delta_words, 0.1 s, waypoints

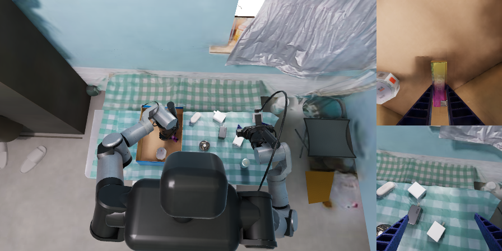R 301 1113 364, -10 70 71, 99 0 14, 103. L -87 1300 353, 6 100 -5, 67 -1 74, 22. Camera 1341, 0 95 31, 100 0 0

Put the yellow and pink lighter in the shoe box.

R right 0 tipaway 1 L left 1 down 13 tipaway 0 close 22
